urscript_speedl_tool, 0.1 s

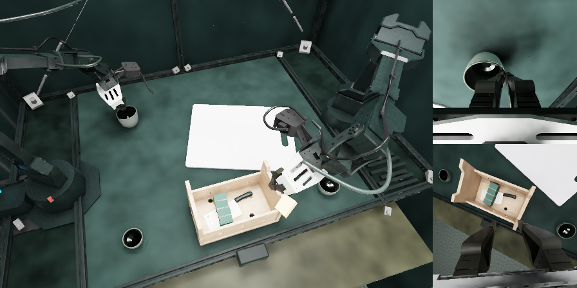R 141 507 279, -43 88 18, 72 21 66, 43. L -310 650 634, 21 97 13, -51 -1 86, 4. Camera 705, 0 81 59, 100 -1 0

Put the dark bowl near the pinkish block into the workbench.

speedl(in_tool([-0.041, 0.033, -0.076, 0.09, 0.18, -0.27]), a=5) # right
rq_move(56) # right
speedl(in_tool([-0.011, 0.003, -0.031, 0.00, -0.02, -0.02]), a=5) # left
rq_move(253) # left
